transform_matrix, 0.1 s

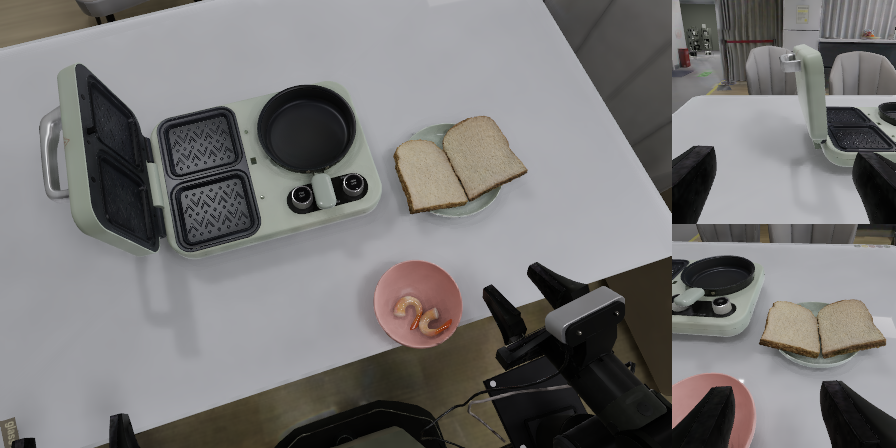R 205 -256 170, 90 16 -40, 16 -99 -3, 51. L 184 284 193, 100 -5 -4, -5 -100 -2, 83. Camera 139 1 760, 33 -10 -94, -28 -96 0
right matrix: 0.396 0.155 0.905 0.205 0.031 -0.987 0.156 -0.256 0.918 -0.034 -0.396 0.170; gripper: 0.051
left matrix: 0.040 -0.047 0.998 0.184 -0.025 -0.999 -0.046 0.284 0.999 -0.023 -0.042 0.193; gripper: 0.083

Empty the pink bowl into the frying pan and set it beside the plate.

right matrix: 0.519 0.161 0.840 0.216 0.057 -0.986 0.154 -0.247 0.853 -0.032 -0.521 0.153; gripper: 0.046
